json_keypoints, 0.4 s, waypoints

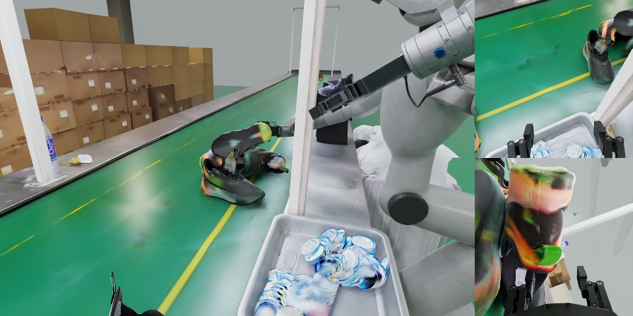R 545 -236 144, 52 84 14, 16 -26 95, 50. L 255 425 377, 76 -31 -57, -37 -93 0, 70. Camera 249 939 463, 30 -89 -34, -95 -32 0
{"right": {"points": [482.6, -337.0, 126.7, 539.1, -226.6, 110.5, 550.3, -244.9, 177.3]}, "left": {"points": [164.0, 461.7, 444.8, 238.6, 382.8, 376.7, 272.3, 466.6, 376.3]}}

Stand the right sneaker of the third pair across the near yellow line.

{"right": {"points": [506.4, -309.8, 127.4, 555.6, -195.8, 112.3, 569.1, -214.6, 178.9]}}
